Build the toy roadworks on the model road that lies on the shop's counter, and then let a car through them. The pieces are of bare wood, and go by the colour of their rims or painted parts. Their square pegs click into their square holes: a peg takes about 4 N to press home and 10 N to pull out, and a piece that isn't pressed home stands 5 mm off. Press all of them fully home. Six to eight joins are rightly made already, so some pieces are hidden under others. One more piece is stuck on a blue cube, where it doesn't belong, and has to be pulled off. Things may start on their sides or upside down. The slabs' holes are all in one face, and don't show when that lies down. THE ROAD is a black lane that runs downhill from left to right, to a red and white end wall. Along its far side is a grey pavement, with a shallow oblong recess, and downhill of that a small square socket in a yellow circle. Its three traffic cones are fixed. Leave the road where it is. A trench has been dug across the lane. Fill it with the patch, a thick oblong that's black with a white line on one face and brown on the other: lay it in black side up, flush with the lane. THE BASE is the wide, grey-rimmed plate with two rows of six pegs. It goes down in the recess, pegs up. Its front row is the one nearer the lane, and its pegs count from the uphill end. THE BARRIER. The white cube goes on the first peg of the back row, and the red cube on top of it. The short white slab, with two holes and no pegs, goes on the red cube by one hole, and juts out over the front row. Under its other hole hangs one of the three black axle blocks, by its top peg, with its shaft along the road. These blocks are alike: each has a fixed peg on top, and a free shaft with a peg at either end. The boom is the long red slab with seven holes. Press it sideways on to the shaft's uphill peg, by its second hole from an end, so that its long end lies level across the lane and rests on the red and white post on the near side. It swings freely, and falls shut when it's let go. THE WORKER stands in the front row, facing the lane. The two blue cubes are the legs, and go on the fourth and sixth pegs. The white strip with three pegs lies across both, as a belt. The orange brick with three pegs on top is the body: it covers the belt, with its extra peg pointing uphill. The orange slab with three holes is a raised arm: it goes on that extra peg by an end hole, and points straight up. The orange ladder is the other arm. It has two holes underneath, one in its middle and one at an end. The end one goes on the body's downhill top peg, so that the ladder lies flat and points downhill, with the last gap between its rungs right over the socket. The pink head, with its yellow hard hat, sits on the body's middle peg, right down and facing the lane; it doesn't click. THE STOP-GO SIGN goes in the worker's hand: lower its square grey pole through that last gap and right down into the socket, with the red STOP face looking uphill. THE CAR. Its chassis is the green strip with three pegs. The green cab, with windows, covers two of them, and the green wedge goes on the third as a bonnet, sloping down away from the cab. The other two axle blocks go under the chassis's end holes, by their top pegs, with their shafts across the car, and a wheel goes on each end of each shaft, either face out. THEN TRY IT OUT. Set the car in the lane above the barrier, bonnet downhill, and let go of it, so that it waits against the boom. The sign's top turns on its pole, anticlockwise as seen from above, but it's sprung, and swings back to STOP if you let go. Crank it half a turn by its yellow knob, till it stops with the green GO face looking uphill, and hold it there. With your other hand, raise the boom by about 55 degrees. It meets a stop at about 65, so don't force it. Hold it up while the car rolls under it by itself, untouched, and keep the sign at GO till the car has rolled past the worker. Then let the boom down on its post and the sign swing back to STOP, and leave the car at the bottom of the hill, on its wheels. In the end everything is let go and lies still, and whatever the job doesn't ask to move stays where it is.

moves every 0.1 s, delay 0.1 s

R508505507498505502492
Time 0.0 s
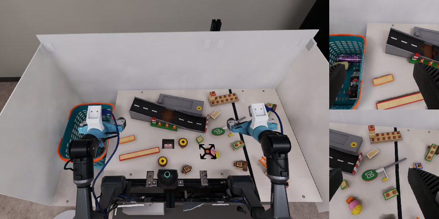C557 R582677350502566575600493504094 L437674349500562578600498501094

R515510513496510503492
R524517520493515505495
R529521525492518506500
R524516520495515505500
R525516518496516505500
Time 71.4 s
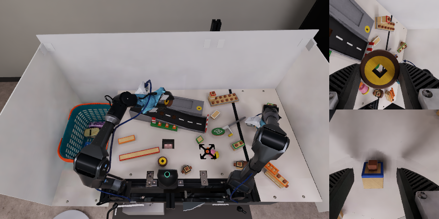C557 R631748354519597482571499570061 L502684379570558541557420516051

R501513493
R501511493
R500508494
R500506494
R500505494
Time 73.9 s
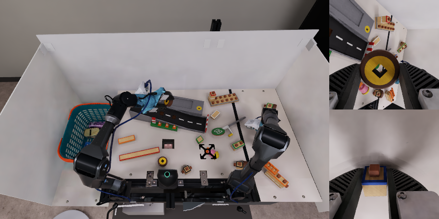C557 R631752352519596481573500569031 L502684379570558541557420516051

R516459519514501490490
R523460526518503487490
R528465531520505486490
R523476525515504489490
R523478528516505489490
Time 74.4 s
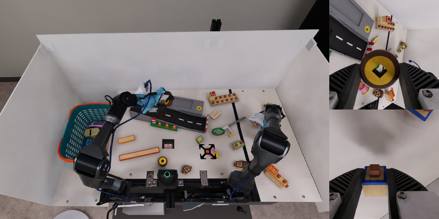C557 R637741360529596496573480565031 L502684379570558541557420516051

R525478531518505489490
R521480527516504491490
R521479531518504491490
R523479534519505490490
R519481529516504492490
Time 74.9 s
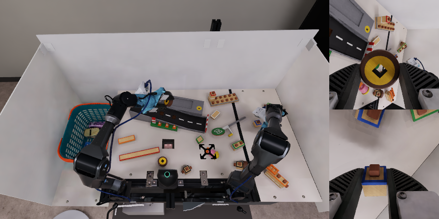C557 R644737369540591511574461555031 L502684379570558541557420516051

R519481534518504492490
R519482538520503493490
R515485532517503494490
R514484536519502495490
R513484540521502496490
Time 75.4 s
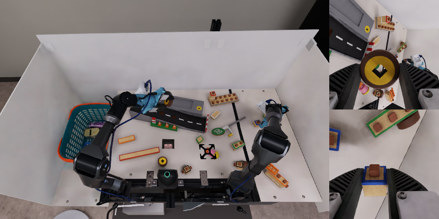C557 R650733381548583528573444540031 L502684379570558541557420516051

R510485534518501497490
R508484538519500498490
R506483542521500499490
R505485535518500499490
R501485538520498500490
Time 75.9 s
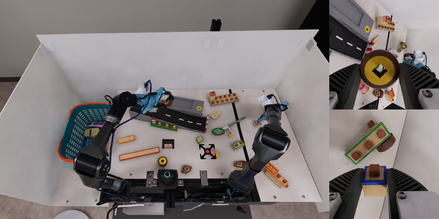C557 R653731396550573547573435523031 L502684379570558541557420516051

R497485542522497502490
R497487535518497502490
R492488536518496504490
R489489539520495506490
R483489544523494509490
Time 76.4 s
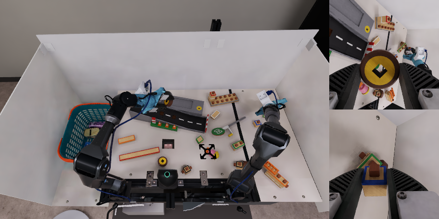C557 R651730409545563564575435512031 L502684379570558541557420516051

R479488546524493511490
R474489543523492514490
R470491540522490515490
R466492536520489516490
R465493533519489517490
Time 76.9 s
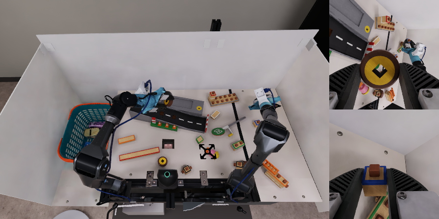C557 R643732422529552581585447503031 L502684379570558541557420516051

R463495528516488518490
R462496525515488518490
R460497521513487519490
R460497518513488519490
R471495513509491513490
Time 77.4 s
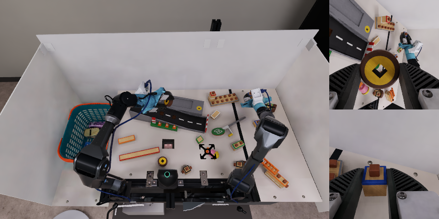C557 R629735431505541591595471508031 L502684379570558541557420516051

R474495510508492512490
R476496507507492512490
R476497507506492512490
R481496506505494509490
R485497504504495507490
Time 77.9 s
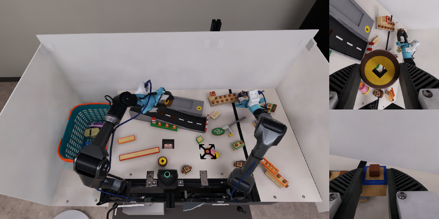C557 R619737433489534593598488516031 L502684379570558541557420516051

R488496504504496505490
R489496504504496505490
R489497503504496504490
R490497503504497504490
R489497503504497504490
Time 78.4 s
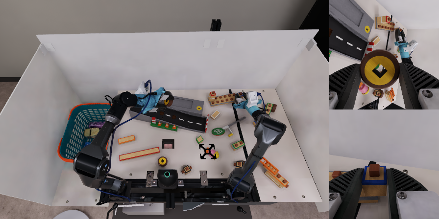C557 R615739434483531593598496520031 L502684379570558541557420516051

R490496503504497504490
R493495502503498503490
R495494502503499502490
R497493502
R497493502
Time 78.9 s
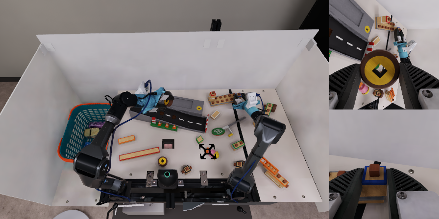C557 R613740434480529594598499522031 L502684379570558541557420516051

R498493502
R498493502
R498494502
R499495502
R500496501
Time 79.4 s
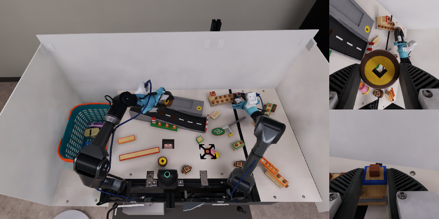C557 R612740434479528594598499522031 L502684379570558541557420516051

R500497501
R501498501
R500498501
R500498500
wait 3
R500502501
R500505501
R499505501
R499505501
R499506500
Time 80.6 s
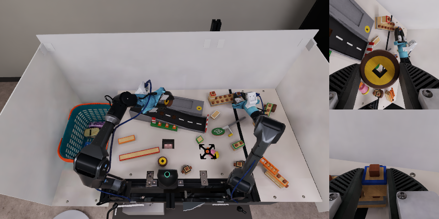C557 R612739435479526594598500522031 L502684379570558541557420516051

R500505500
R500505500
R500505500
R500504500
R500502500
hold
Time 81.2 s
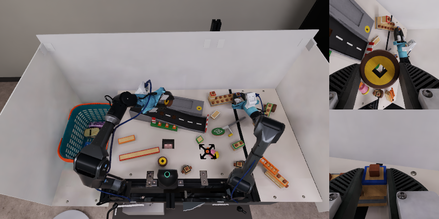C557 R612740435479527594598500522031 L502684379570558541557420516051

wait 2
R500502500
R500504500
R500506500
R500506500
R500504500
R500504500
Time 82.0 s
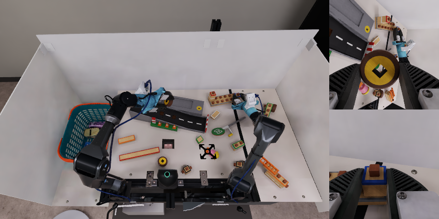C557 R612742435479527594598499522031 L502684379570558541557420516051

R500502500
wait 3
R500507498498500500490
R500513496496500500490
R500519495495500500490
R500525493494500500490
R499530491492500500490
R499536490490500501490
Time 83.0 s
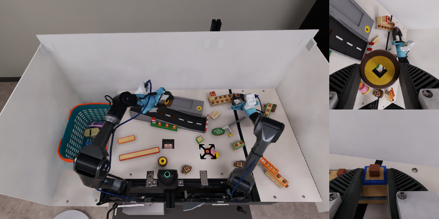C557 R612743434479527594598499522031 L502684379570558541557420516051

R499541488489501501490
R499546486487501501490
R499550485486501501490
R499555483484501500490
R500554483485501500490
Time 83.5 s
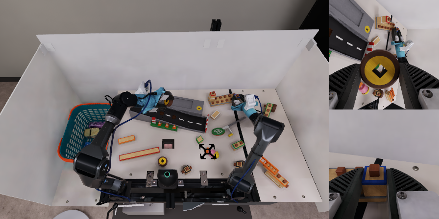C557 R612744434479527594597500522031 L502684379570558541557420516051

R500553484485501500490
R500536488489501500490
R501521493494501500490
R502508497498501501490
R503496501501501500490
R502498501
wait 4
R502500500500501500519
R501500500500501500519
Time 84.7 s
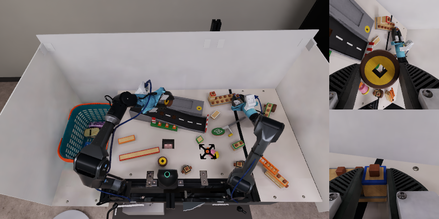C557 R612744434478526594597500523032 L502684379570558541557420516051

R501500500500500500516
hold
hold
hold
hold
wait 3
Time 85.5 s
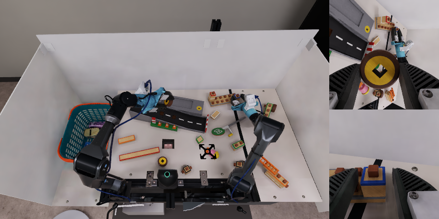C557 R612744434479526594598500522048 L502684379570558541557420516051

hold
hold
hold
R501492494500500500513
R503484488500500500513
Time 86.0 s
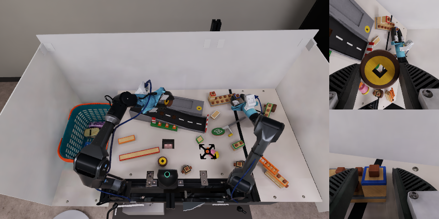C557 R612744434478526594597499523051 L502684379570558541557420516051

R508472476500501500507
R515462467
R522468462499502499500
R525478461497501498500
R525486460496501498500
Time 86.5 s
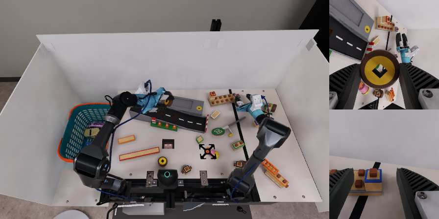C557 R616734425479527594597499522060 L502684379570558541557420516051

R517492470497500499500
R515495469497500499500
R515497466497500498500
R518498460496501498500
R514498469497501499500
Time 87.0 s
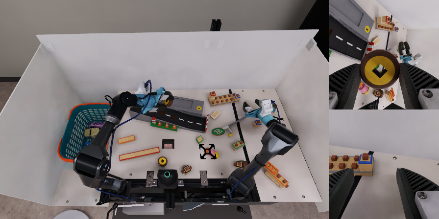C557 R625732412480533592597497522060 L502684379570558541557420516051

R512500468496501499500
R511502464495500499500
R513505458493500499500
R510503467495500499500
R507506470495501500500
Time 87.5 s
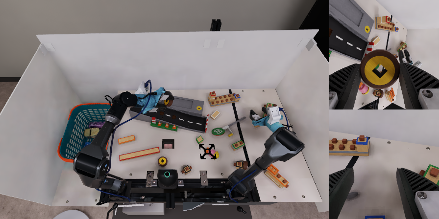C557 R631733398482540590598496522060 L502684379570558541557420516051

R505507471495501500500
R505508471495501501500
R504507474495500501500
R503505479496500501500
R500505484497500500500
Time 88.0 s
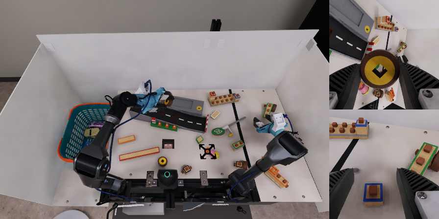C557 R634737388482546587598497522060 L502684379570558541557420516051

R499505488498500501500
R499506491498500501500
R499506492
R499507492498500501500
R499509492
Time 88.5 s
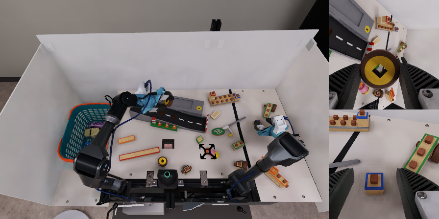C557 R635739385481549585597498523060 L502684379570558541557420516051

R499509493498500501500
R499508494
R499506495
R499504496
R499504496
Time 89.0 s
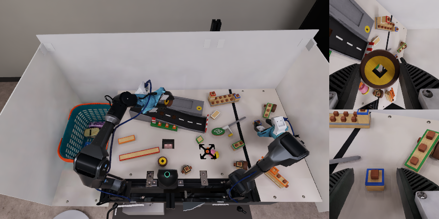C557 R635741383481550584597498523060 L502684379570558541557420516051

R499504496
R499503497
R500502498
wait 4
R499506504
R498510507
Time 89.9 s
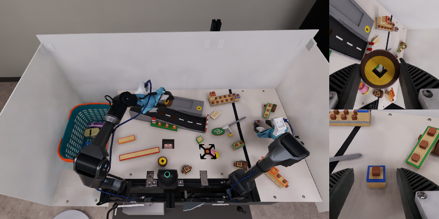C557 R635742382481551584597499523060 L502684379570558541557420516051

R497512509
R498508508
R499507507
R500507507
R500508507
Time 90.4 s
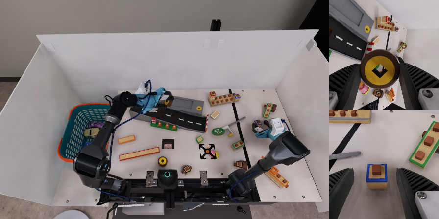C557 R634745384480550584597499523060 L502684379570558541557420516051

R500508507
R500508507
R500507506
R501504505
R501502504
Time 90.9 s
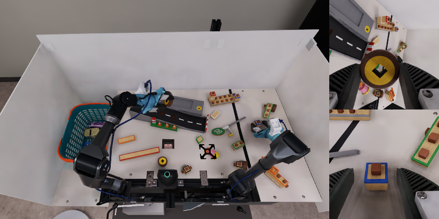C557 R633748386480550584597499523060 L502684379570558541557420516051

R501501503
R501500503
R501500503
R501500503
R501500502
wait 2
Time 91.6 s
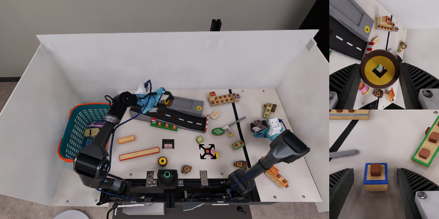C557 R633749386481551584597499523060 L502684379570558541557420516051

hold
hold
R500499500500500501460
R500499500500500501460
R500499500500500500460
R500499501500499500470
